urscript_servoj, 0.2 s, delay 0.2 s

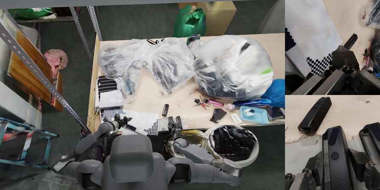R joints -71 21 -9 115 67 4 36, 445 -314 11, 82 3 -57, 4 -100 0, 42. L joints 40 -43 9 -130 -136 -9 -59, 429 32 167, 53 -53 -67, 47 -47 75, 0. Camera -85 -31 1395, 51 -2 -86, -3 -100 0
servoj([-1.2404, 0.3592, -0.1508, 1.9992, 1.1691, 0.0778, 0.6310]) # right
rq_move(134) # right
servoj([0.6928, -0.7483, 0.1593, -2.2649, -2.3823, -0.1515, -1.0358]) # left
rq_move(255) # left

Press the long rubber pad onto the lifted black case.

servoj([-1.2396, 0.3617, -0.1515, 1.9972, 1.1675, 0.0787, 0.6306]) # right
rq_move(158) # right
servoj([0.6949, -0.7475, 0.1593, -2.2649, -2.3824, -0.1511, -1.0358]) # left
